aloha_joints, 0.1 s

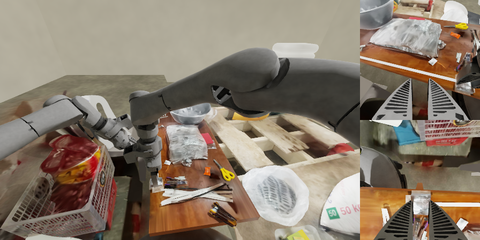R joints 50 15 -120 -67 65 -56 43, 438 128 30, 1 -2 -100, 99 17 0, 37. L joints 6 64 45 -99 -27 43 -59, 564 203 85, 24 -52 -82, -91 -42 0, 39. Base. Camera 37 24 601, 84 -1 -54, -1 -100 0
[0.103, 1.119, 0.790, -1.732, -0.479, 0.756, -1.023, 0.32, 0.873, 0.268, -2.098, -1.173, 1.129, -0.971, 0.746, 0.31, 0.000, 0.000, 0.000]

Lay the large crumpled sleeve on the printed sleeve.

[0.103, 1.119, 0.790, -1.732, -0.479, 0.756, -1.023, 0.34, 0.864, 0.270, -2.098, -1.167, 1.127, -0.971, 0.745, 0.28, 0.000, 0.000, 0.000]
